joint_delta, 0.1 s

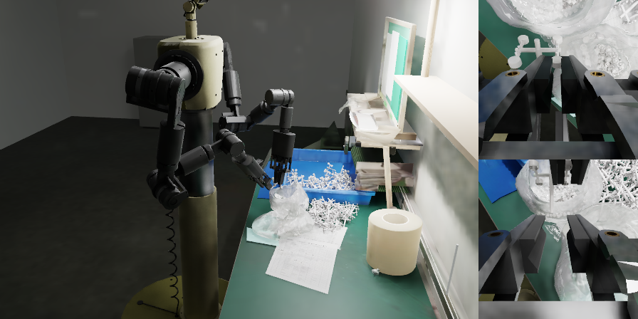R joints -103 97 47 -114 -1 68 -18, 326 57 164, 39 55 -74, 82 -58 0, 20. L joints -102 -114 138 -98 -1 123 -107, 377 108 167, -7 -10 -99, 81 -58 0, 7. Torso joints 320. Base. Camera 471 -1573 869, -14 93 -34, 99 15 0

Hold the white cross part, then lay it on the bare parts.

R500500500500500500500499 L490499530523468480449494 B500500500
